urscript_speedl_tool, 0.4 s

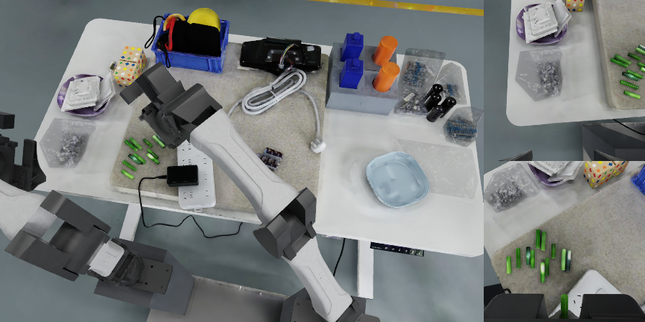R -153 718 385, -42 83 36, 67 2 74, 6. L -456 700 290, 14 83 55, 97 -1 -23, 73. Camera 873, 0 91 42, 100 0 0

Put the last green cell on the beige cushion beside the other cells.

speedl(in_tool([-0.027, -0.027, 0.103, 0.00, -0.10, 0.00]), a=5) # right
rq_move(255) # right
speedl(in_tool([0.000, 0.000, 0.000, 0.00, 0.00, 0.00]), a=5) # left
rq_move(2) # left
